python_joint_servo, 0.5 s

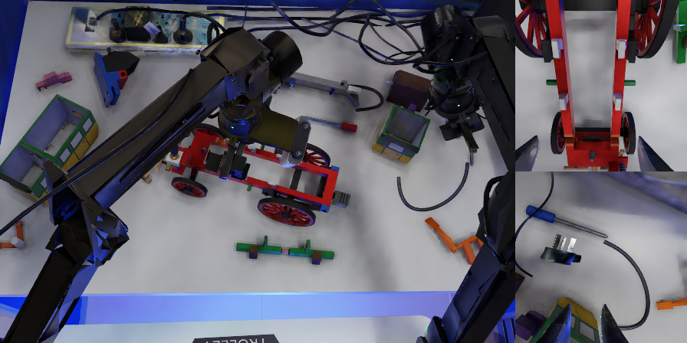R joints -1 112 97 -74 25 80, 376 -381 120, -2 -42 -91, -99 -13 9, 25. L joints -45 136 139 -91 -1 64, 335 -15 129, 0 -1 -100, -95 32 0, 78. Camera -4 10 856, 38 -7 -92, -4 -100 6
right.servo_j([-0.017, 1.957, 1.696, -1.283, 0.431, 1.404])
right.gripper.move(0.025)
left.servo_j([-0.777, 2.370, 2.431, -1.592, -0.020, 1.118])
left.gripper.move(0.078)

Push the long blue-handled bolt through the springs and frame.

right.servo_j([-0.068, 2.015, 1.750, -1.243, 0.384, 1.759])
